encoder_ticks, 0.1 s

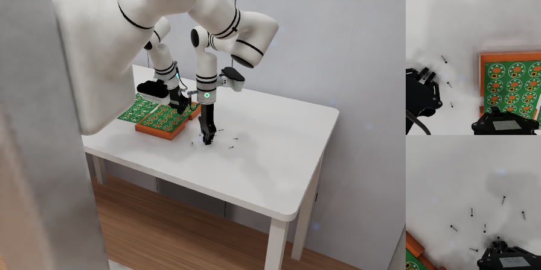R joints 46 100 -132 -76 52 79 97, 300 -160 9, 0 0 -100, -68 -74 1, 10. L joints -86 -120 159 58 -50 -63 83, 368 -30 45, 42 0 -91, -1 100 0, 1. Camera -561 -571 642, 75 37 -54, 44 -90 0
2577,3191,542,1186,2635,2952,3156,10,1069,687,3860,2708,1478,1332,2987,1

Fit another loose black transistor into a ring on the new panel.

2574,3194,539,1190,2632,2946,3154,9,1070,686,3861,2706,1479,1334,2988,0
